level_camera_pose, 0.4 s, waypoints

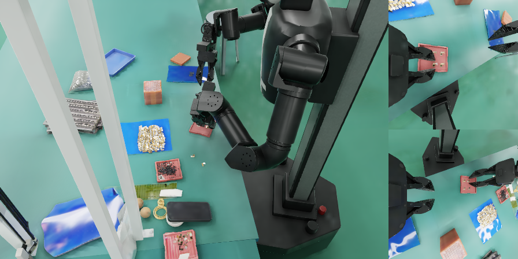R 43 995 1237, -12 93 -35, -95 0 32, 24. L 54 1064 1024, 16 88 45, 95 0 -32, 25. Camera 1083, 0 73 69, 100 0 0
R511749559488593465405500532024 L514766506516588545595500468025

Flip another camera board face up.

R511749559488593465405500532025 L513765505516588545595500468025
